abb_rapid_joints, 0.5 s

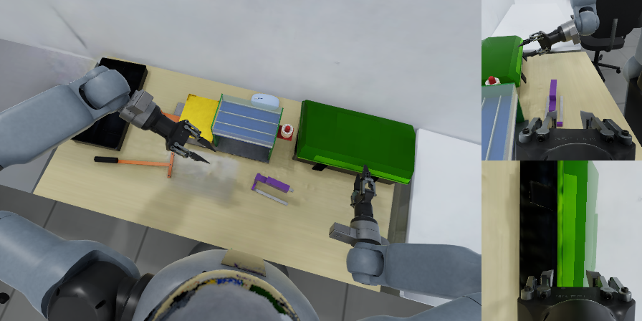R joints -136 -37 37 125 42 -32 76, 447 -302 109, 94 1 -34, 34 1 94, 50. L joints 121 13 -78 -106 -58 -4 67, 340 154 233, -14 -81 -57, -98 18 -1, 36. Camera 124 8 948, 30 8 -95, 25 -97 0
T_ROB_R: MoveAbsJ [-136.4,-36.7,36.9,125.2,42.4,-31.5,75.6], vmax, fine, tool0;
T_ROB_R: g_MoveTo 50.2;
T_ROB_L: MoveAbsJ [121.5,13.5,-78.0,-105.7,-58.3,-4.0,67.0], vmax, fine, tool0;
T_ROB_L: g_MoveTo 35.9;

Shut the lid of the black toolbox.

T_ROB_R: MoveAbsJ [-120.3,-29.3,18.8,138.4,34.7,-36.0,77.3], vmax, fine, tool0;
T_ROB_R: g_MoveTo 49.7;
T_ROB_L: g_MoveTo 35.7;
